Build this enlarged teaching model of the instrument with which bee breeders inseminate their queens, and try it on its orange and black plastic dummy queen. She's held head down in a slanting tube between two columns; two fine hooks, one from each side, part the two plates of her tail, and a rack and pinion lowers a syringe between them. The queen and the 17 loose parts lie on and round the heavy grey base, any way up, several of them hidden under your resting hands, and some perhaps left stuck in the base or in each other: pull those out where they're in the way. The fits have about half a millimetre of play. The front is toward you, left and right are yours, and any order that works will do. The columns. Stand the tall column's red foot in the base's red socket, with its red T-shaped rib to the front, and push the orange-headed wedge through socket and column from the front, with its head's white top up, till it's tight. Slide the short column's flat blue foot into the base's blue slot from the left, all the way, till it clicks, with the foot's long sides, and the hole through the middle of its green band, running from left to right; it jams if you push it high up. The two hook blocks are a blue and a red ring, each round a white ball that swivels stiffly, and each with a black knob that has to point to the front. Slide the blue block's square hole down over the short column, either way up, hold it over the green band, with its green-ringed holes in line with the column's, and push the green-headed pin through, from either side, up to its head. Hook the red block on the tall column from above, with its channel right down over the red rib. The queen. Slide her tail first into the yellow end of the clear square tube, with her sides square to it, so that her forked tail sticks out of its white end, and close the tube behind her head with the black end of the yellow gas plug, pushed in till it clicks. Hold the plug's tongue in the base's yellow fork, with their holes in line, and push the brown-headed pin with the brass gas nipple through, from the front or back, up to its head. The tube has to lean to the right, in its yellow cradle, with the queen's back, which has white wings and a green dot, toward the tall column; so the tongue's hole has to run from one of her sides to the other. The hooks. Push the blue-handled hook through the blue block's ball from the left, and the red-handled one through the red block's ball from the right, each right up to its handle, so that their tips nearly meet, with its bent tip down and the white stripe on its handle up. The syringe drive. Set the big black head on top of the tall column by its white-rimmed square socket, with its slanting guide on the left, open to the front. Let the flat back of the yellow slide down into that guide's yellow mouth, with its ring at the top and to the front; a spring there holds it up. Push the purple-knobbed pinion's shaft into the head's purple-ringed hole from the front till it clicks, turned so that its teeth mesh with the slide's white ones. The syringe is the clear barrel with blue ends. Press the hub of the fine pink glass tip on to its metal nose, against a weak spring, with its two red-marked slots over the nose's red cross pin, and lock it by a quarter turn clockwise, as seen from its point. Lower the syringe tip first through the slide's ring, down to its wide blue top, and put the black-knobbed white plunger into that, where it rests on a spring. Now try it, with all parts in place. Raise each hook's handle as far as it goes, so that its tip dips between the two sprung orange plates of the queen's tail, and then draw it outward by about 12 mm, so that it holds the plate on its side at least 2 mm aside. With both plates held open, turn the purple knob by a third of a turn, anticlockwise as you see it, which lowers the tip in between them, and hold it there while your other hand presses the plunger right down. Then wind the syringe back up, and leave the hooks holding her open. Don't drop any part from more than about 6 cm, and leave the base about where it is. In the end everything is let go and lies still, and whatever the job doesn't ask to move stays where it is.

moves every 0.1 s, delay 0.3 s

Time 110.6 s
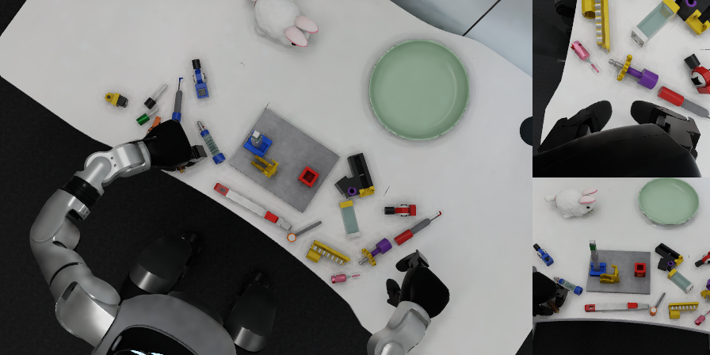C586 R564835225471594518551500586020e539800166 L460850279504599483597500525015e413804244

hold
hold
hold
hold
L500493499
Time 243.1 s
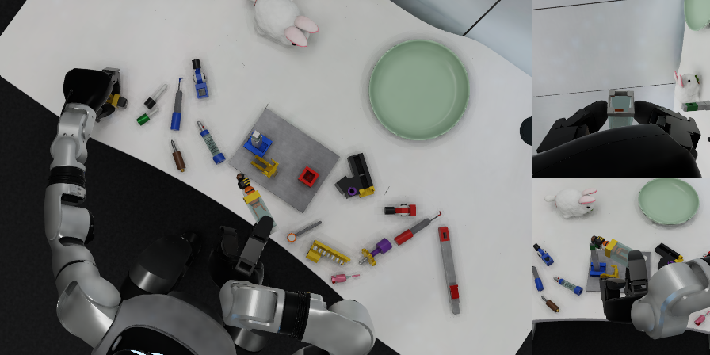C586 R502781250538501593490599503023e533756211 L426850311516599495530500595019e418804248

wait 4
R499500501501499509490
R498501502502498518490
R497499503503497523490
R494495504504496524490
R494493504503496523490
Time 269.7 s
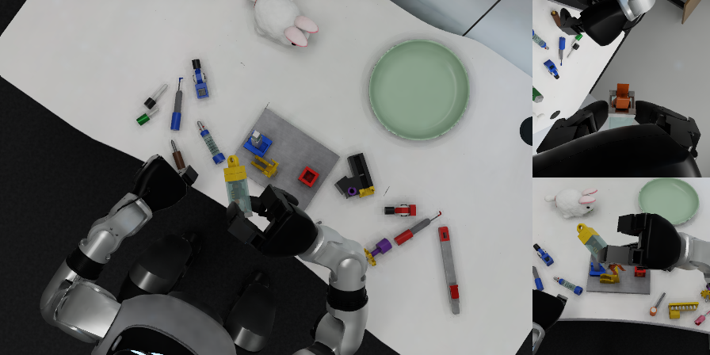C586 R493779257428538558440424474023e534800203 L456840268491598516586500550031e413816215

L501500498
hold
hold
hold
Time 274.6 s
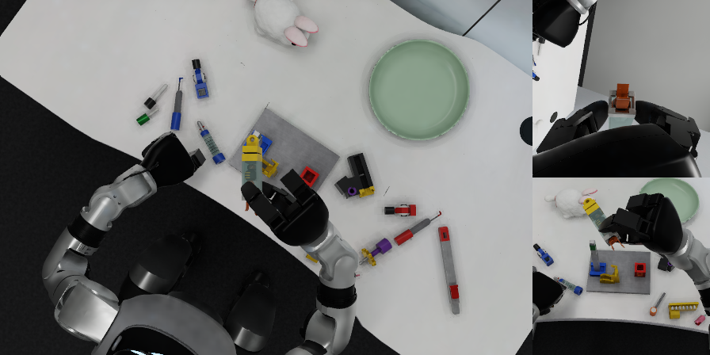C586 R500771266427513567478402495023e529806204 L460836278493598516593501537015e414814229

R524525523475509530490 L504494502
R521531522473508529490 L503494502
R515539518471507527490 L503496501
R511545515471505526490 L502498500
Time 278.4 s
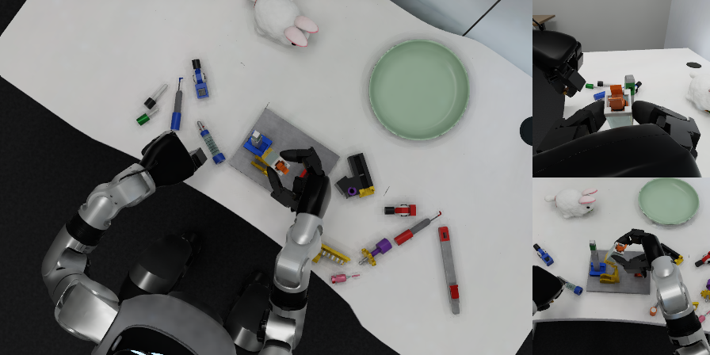C586 R508813276427527563565500576024e511816203 L461834278494599516593499536015e414814231

R497497501502499498490
R497497501502499498490
R497498501
R497498500
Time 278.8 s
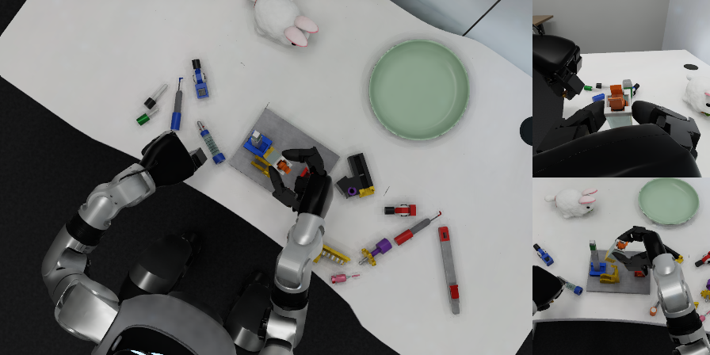C586 R508813276428527563566500575024e511816204 L461834278494599516593499536015e414814231

R498499500
hold
hold
hold
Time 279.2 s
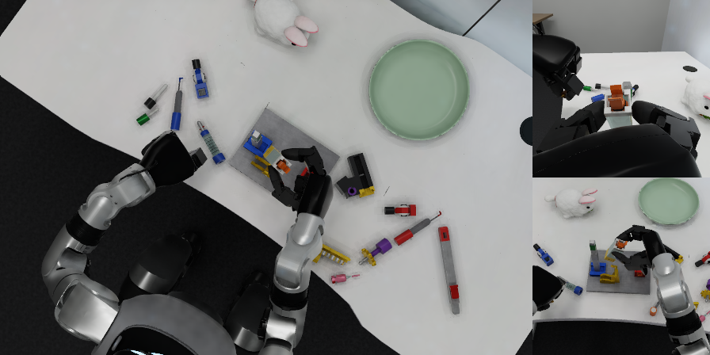C586 R508812276428527564566498575024e511816204 L461834278494599516593499536015e414814231

hold
Re501500500
R500500500e504499499
R499499499501499499490e509499497
R498499498e514498496
R497498497502497500490e517497495
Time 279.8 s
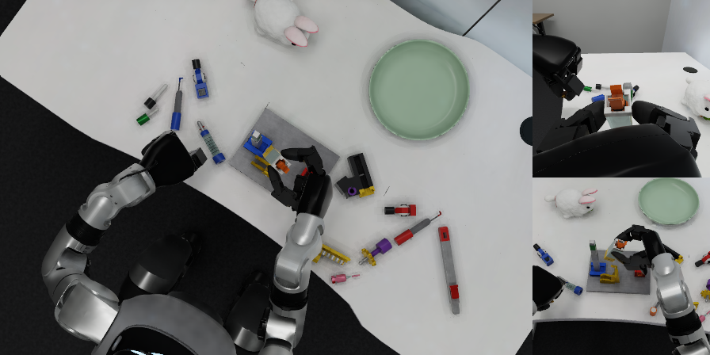C586 R508812276428527564566497575024e512816203 L461834278494599516593499536015e414814231

R496498496501497501490e519496494
R497499495501497501490e520495493
R496499494500497502490e520494493
R497501493498498503490e519493493
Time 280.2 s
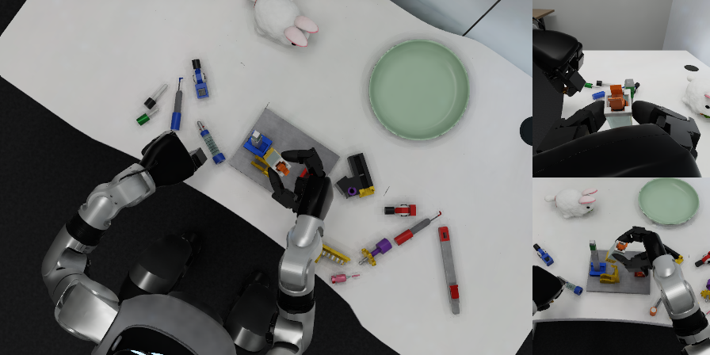C586 R508813275427529563564496576024e517815201 L461834278494599516593499536015e414814231

R498502493497499503490e517493494
R499502493497500503490e515493494
R500501494498500502490e512494495
R501499497e508496497
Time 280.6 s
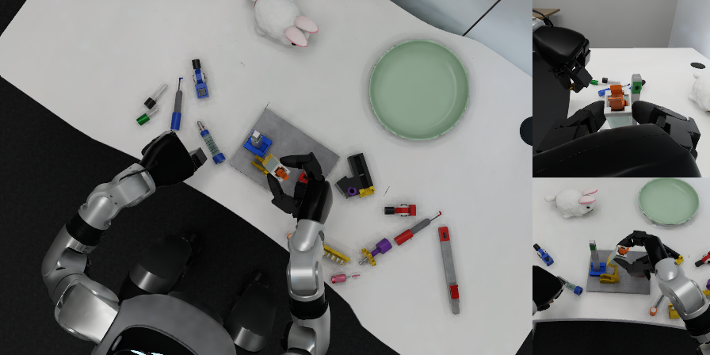C586 R507815272426530560563499578024e523813199 L461834278494599516593499536015e414814231

R502497499e504498499
R503496501
R504496501
R505496501
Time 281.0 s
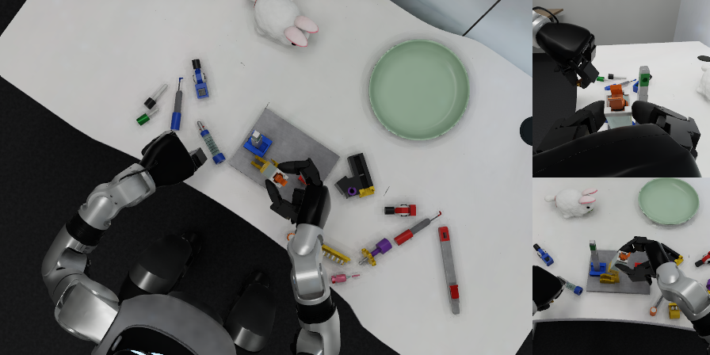C586 R507816270425530558562502579024e527812197 L461834278494599516593499536015e414814231

R505496501
R504496501
R503496501
R502498501
hold
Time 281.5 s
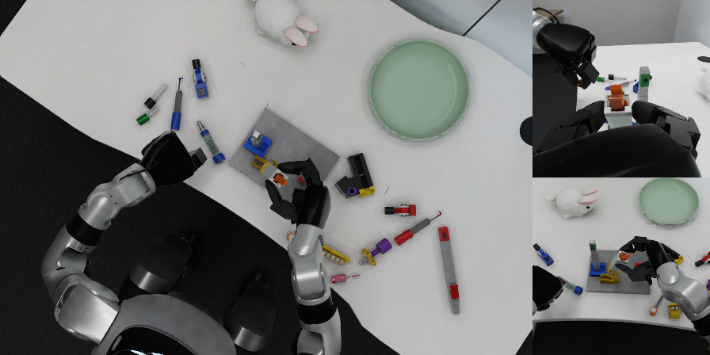C586 R507816270425530559562502578024e527812197 L461834278494599516593499536015e414814231

hold
R498507504
R496513507
R494516508
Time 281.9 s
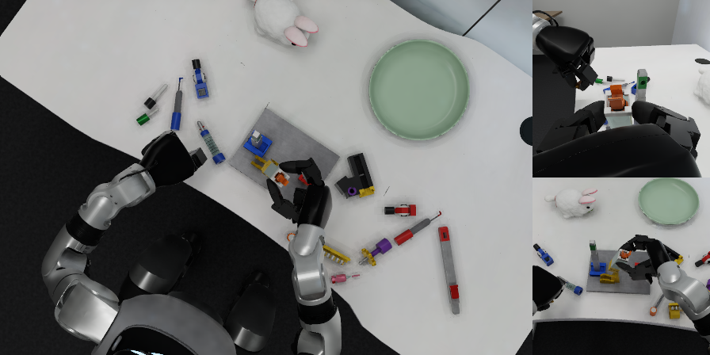C586 R507815271425529559562502578024e527812197 L461834278494599516593499536015e414814231

R496512505
R497510503
R496510503
R495510503
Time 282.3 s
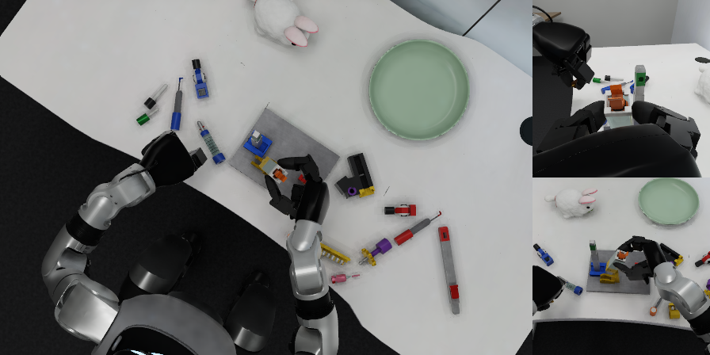C586 R506819273425529560563502578024e526812198 L461834278494599516593499536015e414814231

R495510503
R496512502
R496513502
R496514501496499500490
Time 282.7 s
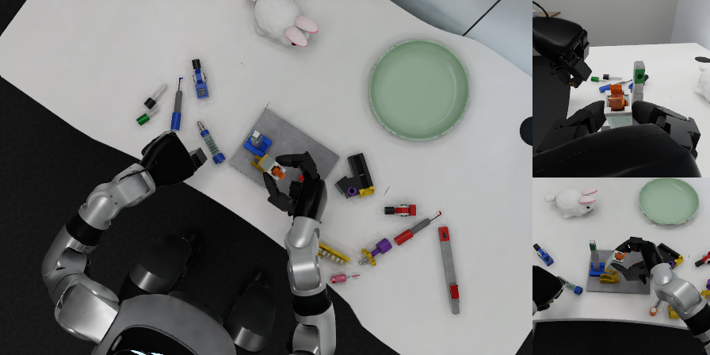C586 R506820274425528560563501578024e525813198 L461834278494599516593499536015e414814231

R497515499495500499490
R497515497495500499490
R498515496494500499490
R498515495494500499490
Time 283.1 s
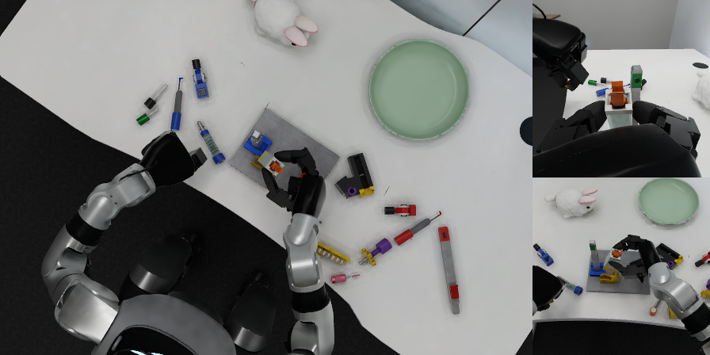C586 R505820276425525561563499578024e524813199 L461834278494599516593499536015e414814231

R498515495494500499490
R498514495494500499490
R499513496495500500490
R499513496495500500490
R499513496495500500490
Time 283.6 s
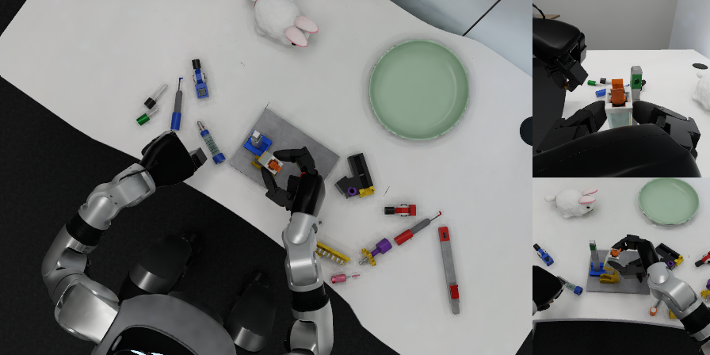C586 R505820276425525561563498578024e524813199 L461834278494599516593499536015e414814231

R499513495495500499490
R499513495495500499490
R500513495495500499490
R500513495495500500490
R500512496495500500490
R500512496495500500490
R500513496495500500490
R500512496497497502490
R501512496499494504490
R501512495500492505490
R500512495501492506490
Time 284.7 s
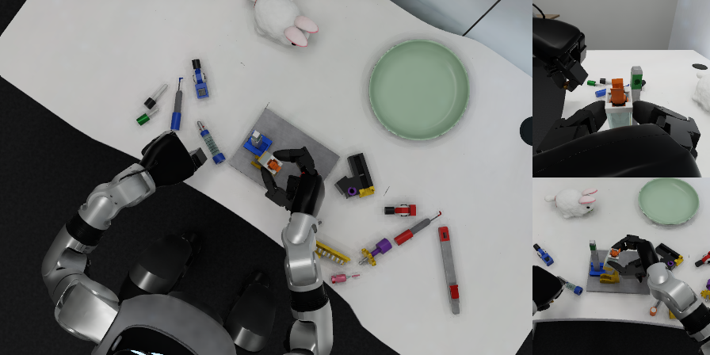C586 R505820276425525561562498578024e524813199 L461834278494599516593499536015e414814231

R500512496499495504490
R500512496497498502490
R500512496496499500490
R500511496496500500490
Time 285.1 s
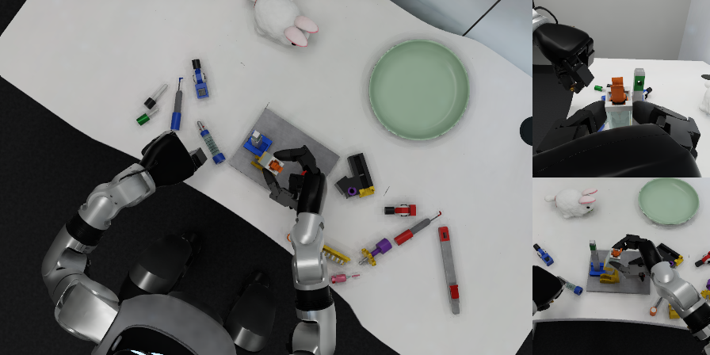C586 R505820276418516555556497583024e525813198 L461834278494599516593499536015e414814231

R500512496495500500490
R500512496495500500490
R500512496495500500490
R500512496495500500490
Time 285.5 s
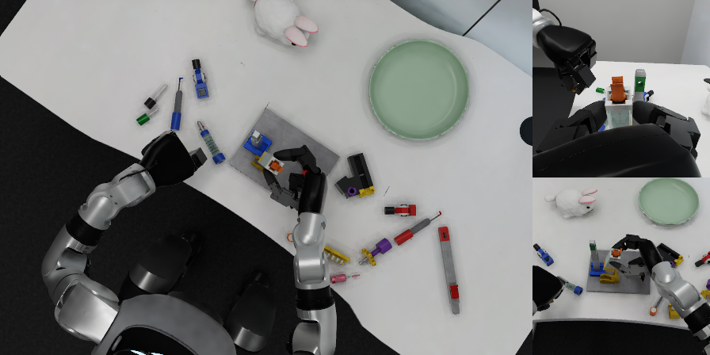C586 R505820276418516555555497583024e525813198 L461834278494599516593499536015e414814231

R500512496495500500490
R500512496495500500490
R500512496495500500490
R500512496495500500490
R500512496495500500490
R500512496495500500490
R500511496495499500490
R500511496495499500490
R500512496495499500490
R500511496496500500490
R500511496495500500490
R500511496495500500490
R500511496495500500490
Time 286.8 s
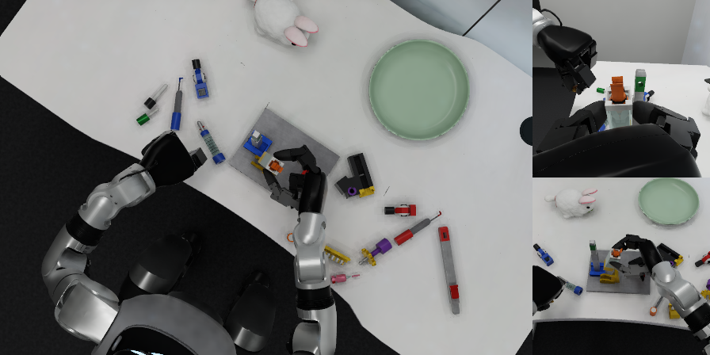C586 R505820276417516554554497584024e525813198 L461834278494599516593499536015e414814231

R500511496495500499490
R500511496495500500490
R500511496495500500490
R500511496495500500490
R500511496495500500490
R500511496495500500490
R500511496495500500490
R500511496496500500490
R500511496496499500490
R500511496495499500490
R500511496495500500490
R500511496495500500490
R500511496495500500490
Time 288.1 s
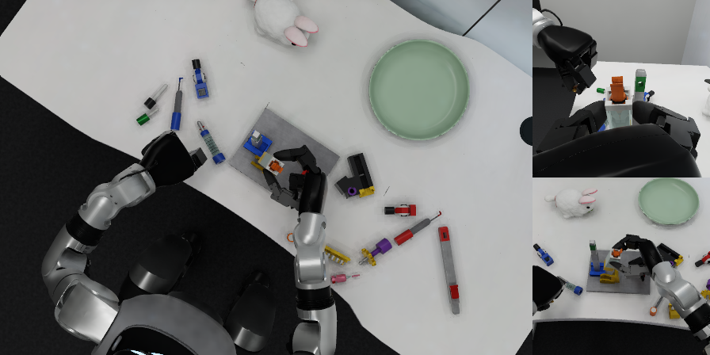C586 R505820276417515554554496584024e525813198 L461834278494598516593499536015e414814231

R500511496495500500490
R500511496495500500490
R500511496495500500490
R500511496495500500490
R500511496495500500490
R500511496495500500490
R500511496495500500490
R500511496495500500490
R500511496495500500490
R500505497496500500490
R501499497497500500490
R501493498
R501487499499500500490
R501482500502500501490
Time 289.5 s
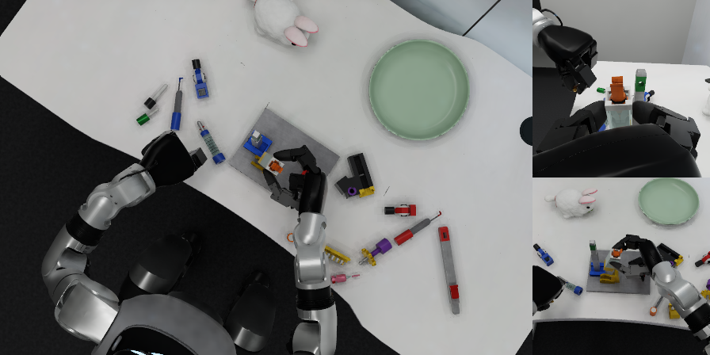C586 R505820276417517554554497584024e525813198 L461834278494598516593499536015e414814231

R501476502505500501490
R500477503500501505490
R500482503493502508490
R500487502488503511490
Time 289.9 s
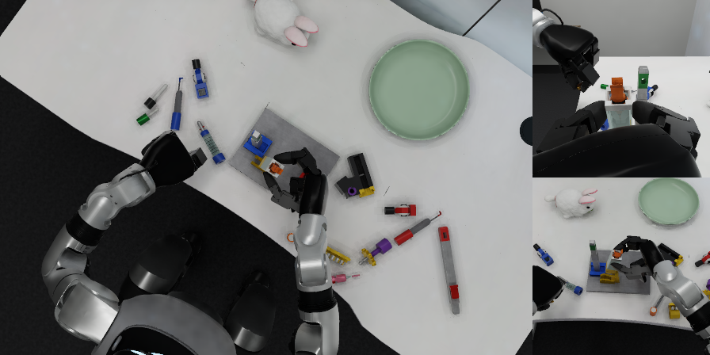C586 R506819275417519553554501584024e526812199 L461834278494598516593499536015e414814231

R499488502487503512490
R499489501486503512490
R499490501486503512490
R500491501485504512490
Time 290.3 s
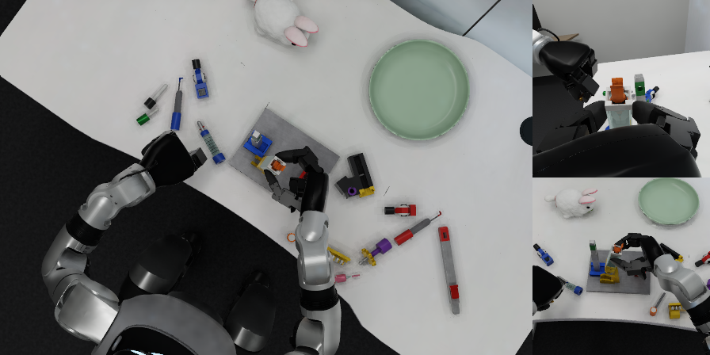C586 R506816275417518553556518581024e526810202 L461834278494598516593499536015e414814231

R500491502486504512490
R500491502486503512490
R501492502486503512490
R500492501485503513490
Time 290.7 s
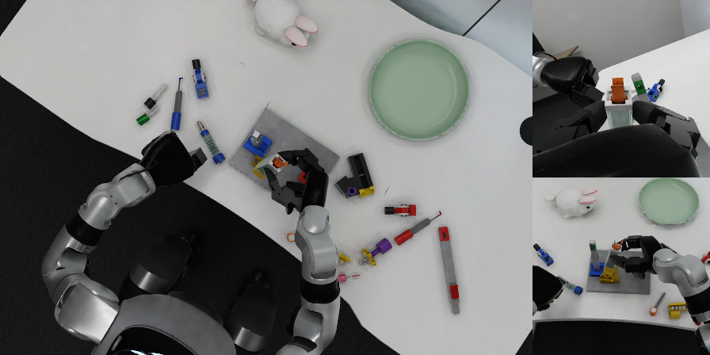C586 R505815275418518554556541572024e524807207 L461834278494598516593499536015e414814231

R499492501485503513490
R499492501485503512490
R500492501486503512490e502482512
R499493501492502509490
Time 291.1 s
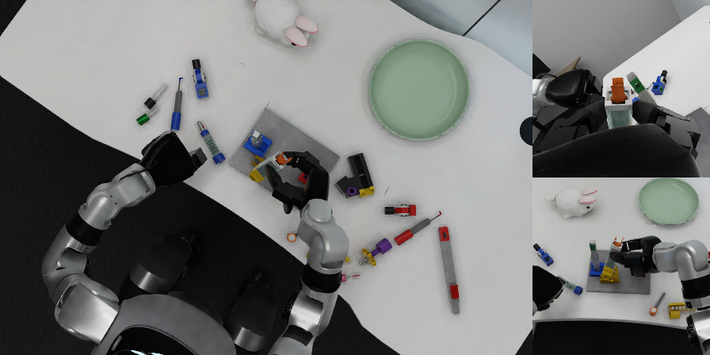C586 R506814275418518554552562559024e522804212 L461834278494598516593499536015e414814231

R497492502498500506490
R497492503
R497491504
R498491504503500500490
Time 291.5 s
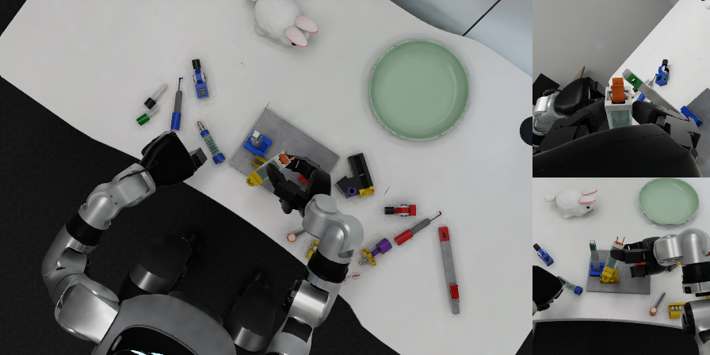C586 R506814275418518554547575547024e522800216 L461834278494598516593499536015e414814231

R498491504503500500490
R498493503
R499495502
R499496502
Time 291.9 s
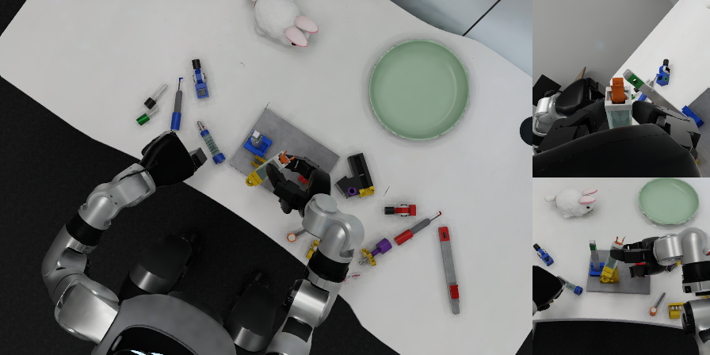C586 R506813275418517554547575547024e522800216 L461834278494598516593499536015e414814231

R500498501
hold
hold
hold
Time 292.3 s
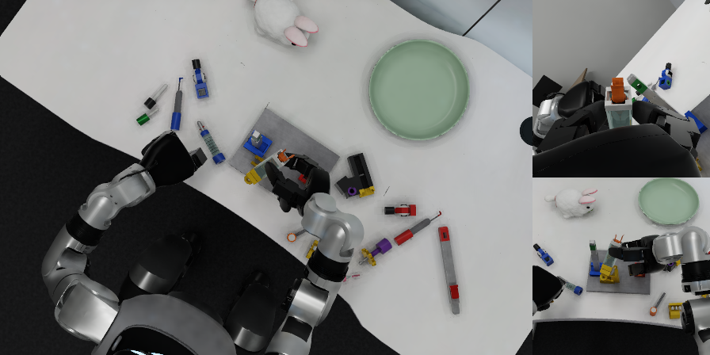C586 R506812276418516554547574549024e522799216 L461834278494598516593499536015e414814231

R499501500506498496490
R499503500512497491490
R499505500516496487490
R498504500518496486490
R498503500518496487490
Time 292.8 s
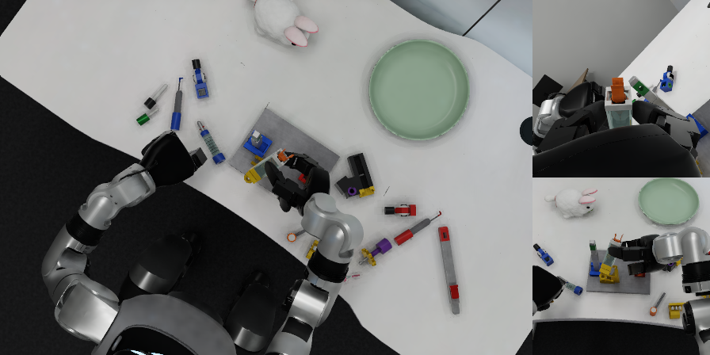C586 R506812276417515554548569554024e523801214 L461834278494598516593499536015e414814231

R498503500518496487490e511508482
R499503501519496486490e510507483
R498503501519496487490
R497503501519496487490
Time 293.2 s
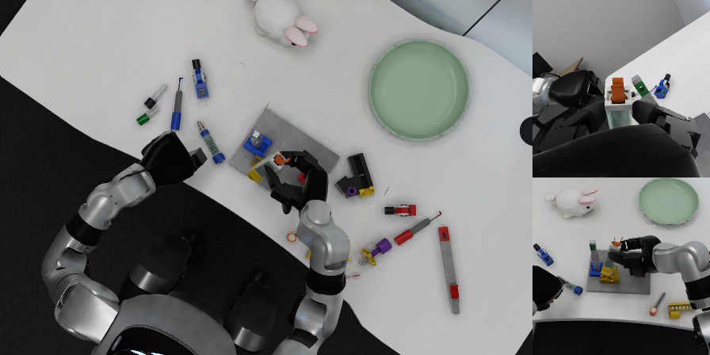C586 R505813275417517553554549569024e526805208 L461834278494598516593499536015e414814231

R500502501519497486490
R501502501519497486490
R501502502519497487490
R501504502513499491490
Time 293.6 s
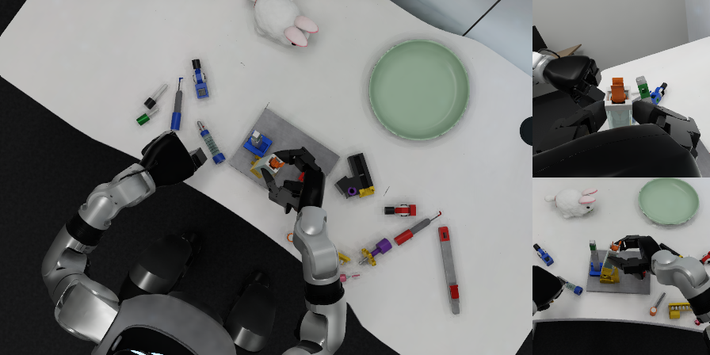C586 R504815275417518552555525580024e528807203 L461834278494598516593499536015e414814231

R501507503507500495490
R502510503502501497490
R502512503
R502509502
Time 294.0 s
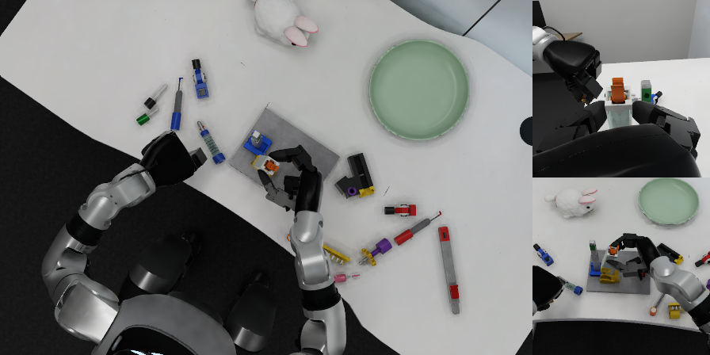C586 R503816275417518552554506584024e528809200 L461834278494598516593499536015e414814231

R503508501
R503509501
R503508501
R502508502
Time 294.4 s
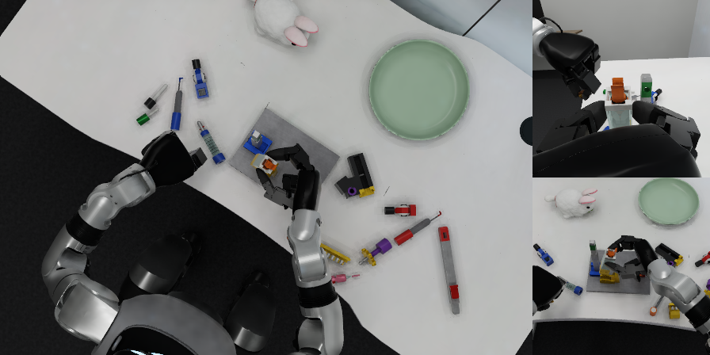C586 R502819276417518552554505584024e527810200 L461834278494598516593499536015e414814231

R502509502
R502509501
R503506500
R504503500
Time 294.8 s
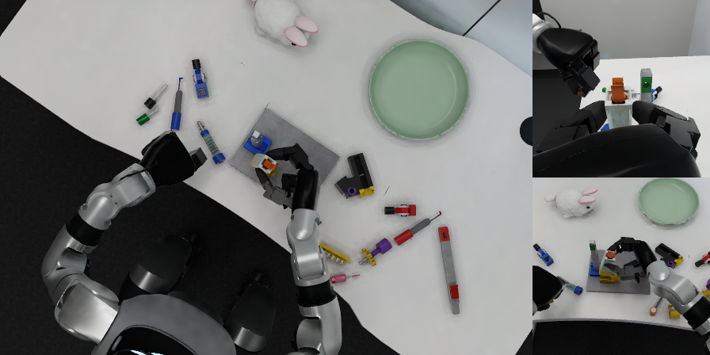C586 R501821277417518552554505584024e527810200 L461834278494598516593499536015e414814231

R504502500
R504502500
R504502500
R503501500
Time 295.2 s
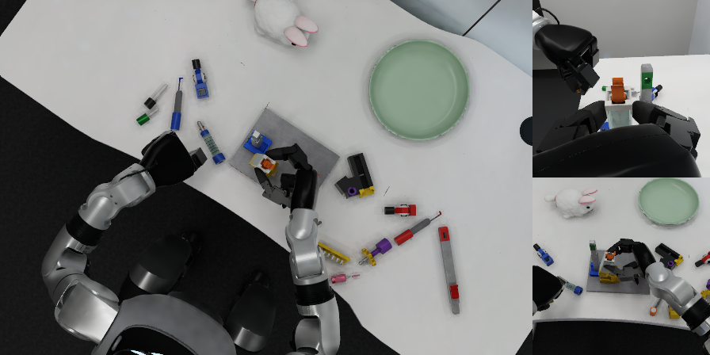C586 R501822277417518552554505584024e526811200 L461834278494598516593499536015e414814231

R502500501
hold
hold
hold
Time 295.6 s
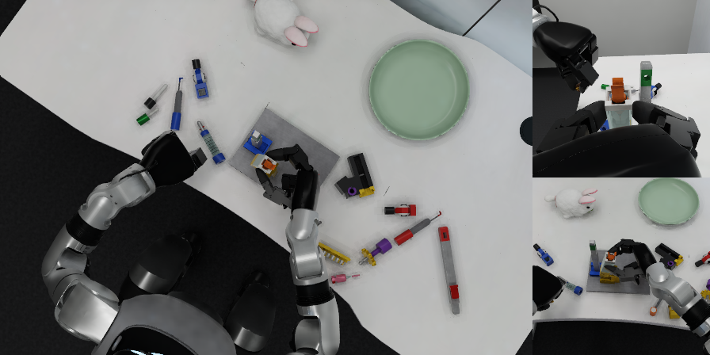C586 R502823276417519553554505584024e526811200 L461834278494598516593499536015e414814231

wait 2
R500501500
R500503501
R500505501
R499506501
R498507500
R498507500
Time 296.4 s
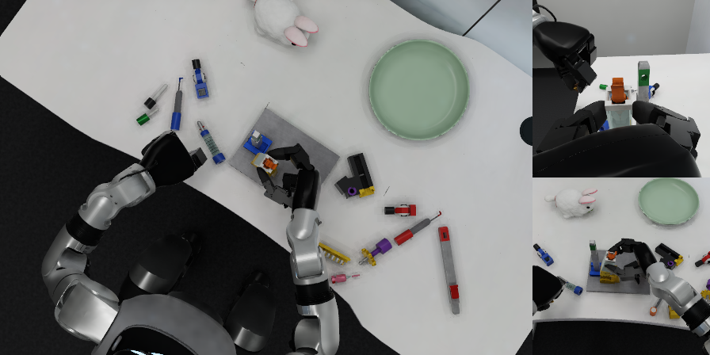C586 R503823277418519553555504583024e526811200 L461834278494598516593499536015e414814231

R498507500
R498507500
R498506499
R498504499
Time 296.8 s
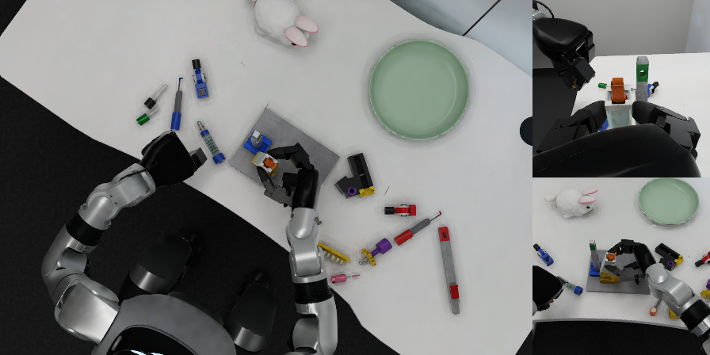C586 R502825277418519554555504583024e525811200 L461834278494598516593499536015e414814231

R498502499
R498502499
R498502499
R498502499
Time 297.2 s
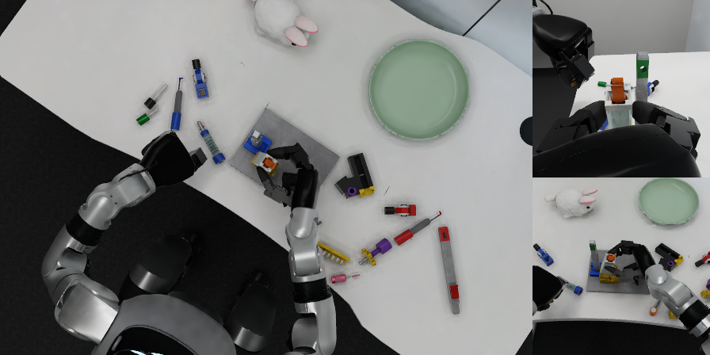C586 R502826277418519554555504583024e525812200 L461834278494598516593499536015e414814231

R499501499
hold
R500502499
R500504499
R501504499
R502505499
R502504499
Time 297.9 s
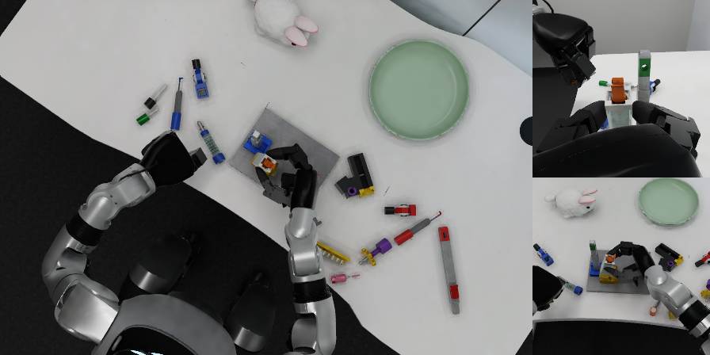C586 R502827277417519553555504584024e525812200 L461834278494598516593499536015e414814231

R503504499
R503503499
R503503498
R502502499
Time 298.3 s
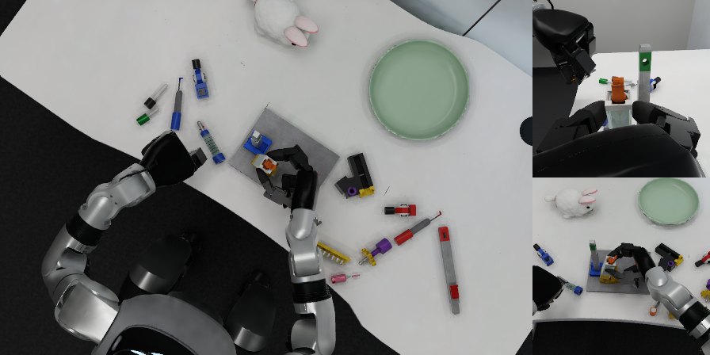C586 R502828277417519553555504584024e524812200 L461834278494598516593499536015e414814231

hold
hold
hold
hold
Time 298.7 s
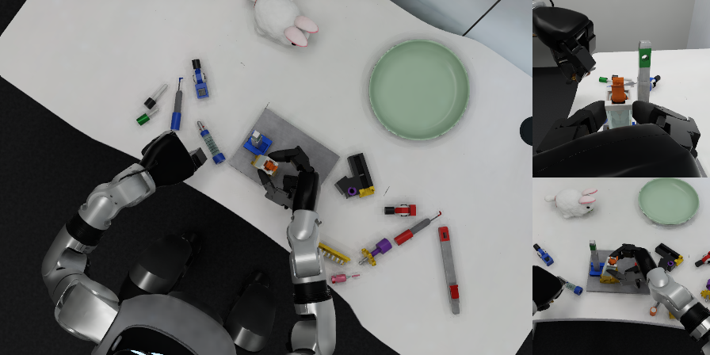C586 R503829276417519553555504583024e524812199 L461834278494598516593499536015e413813231

L499480500502505497490
L498460499503511494490
L524468494504523489490
L549488489504532485490
L559508481502537485490
L554518475500538488490
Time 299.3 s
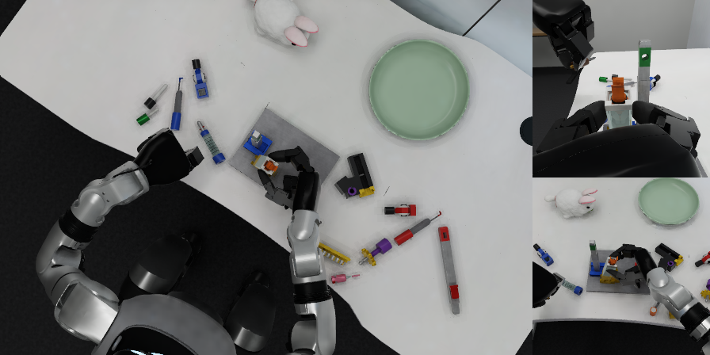C586 R503829276417519553555504584024e524812199 L462824278502598521597493524015e413812234

L540524470498538490490
L529528468496538491490
L513535475493533493490
L504539483491528495490
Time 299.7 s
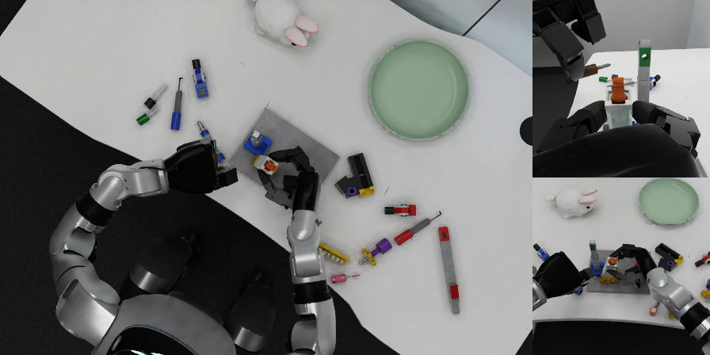C586 R503829276417519553555504584024e524812199 L483827271529594517594474479015e420811242

L506542492493517499490
L512542496496508502490
L510527498498502502490
L503513501
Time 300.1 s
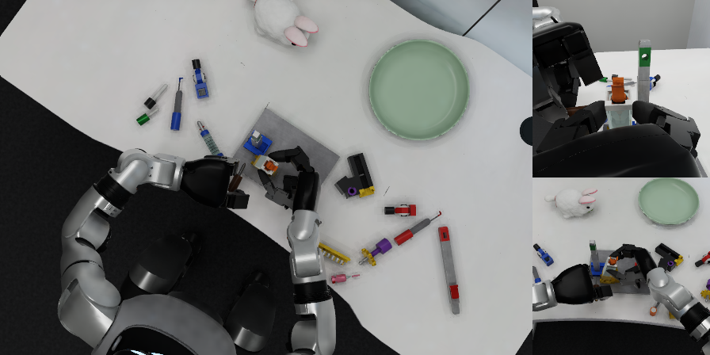C586 R503829276417519553555504584024e524812199 L487839265540592498579464450015e426809247

L500502502
L502499502
L502499501
hold
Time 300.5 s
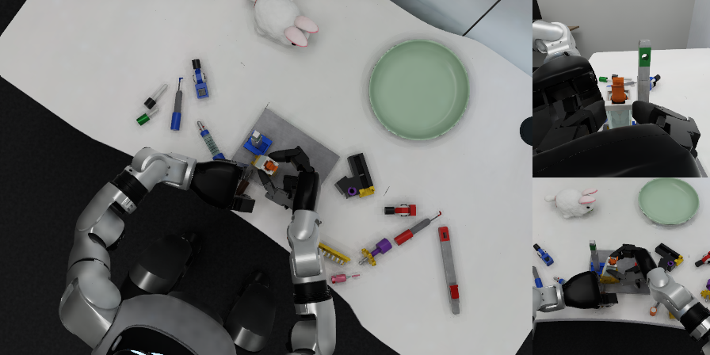C586 R503829276417519553555504584024e524812199 L489846264537593495579466449015e431809248

hold
hold
L501499500499501498490
L501499501499501497490
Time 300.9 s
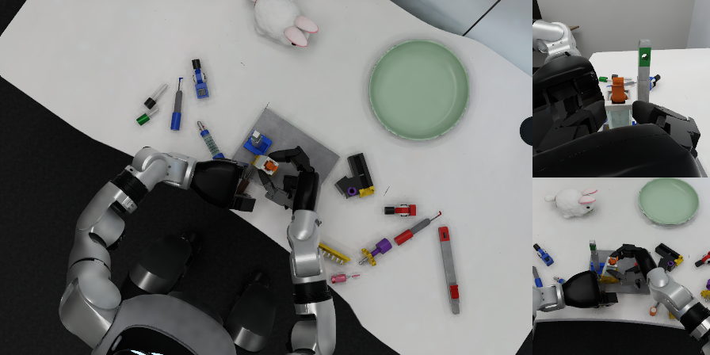C586 R503829276417519553555504584024e524812199 L490846264538592496579465449015e431809249

L501500503
L502501504
L503500505
L503501505e505492508
L501501503e502493506
